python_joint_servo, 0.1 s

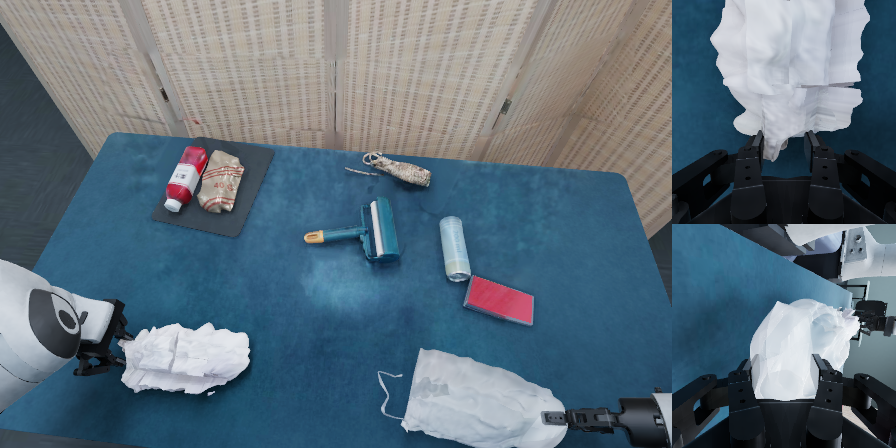R joints -21 27 -36 -138 38 92 42, 221 -401 71, -3 89 -46, -5 46 89, 45. L joints 18 -6 20 -167 -10 154 90, 255 429 61, -2 -16 -99, -100 -3 3, 34. Camera 116 -18 853, 52 6 -85, 11 -99 0
right.servo_j([-0.359, 0.473, -0.623, -2.401, 0.660, 1.614, 0.741])
right.gripper.move(0.045)
left.servo_j([0.316, -0.110, 0.347, -2.913, -0.169, 2.691, 1.565])
left.gripper.move(0.034)

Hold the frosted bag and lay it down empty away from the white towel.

right.servo_j([-0.389, 0.555, -0.604, -2.344, 0.654, 1.584, 0.716])
right.gripper.move(0.011)
left.servo_j([0.348, -0.086, 0.369, -2.890, -0.120, 2.741, 1.592])
left.gripper.move(0.000)
